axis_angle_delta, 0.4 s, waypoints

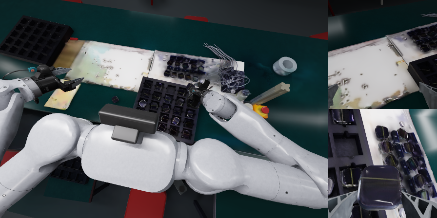R 357 -170 212, 59 36 -72, 81 -30 51, 41. L 258 390 333, 76 -34 -55, -40 -92 1, 83. Camera 27 -74 864, 27 5 -96, 20 -98 0

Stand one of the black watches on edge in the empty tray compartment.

right position: -1.4 7.6 -2.1; rotation: -0.27 -0.02 0.96 22.4; gripper: 0.0
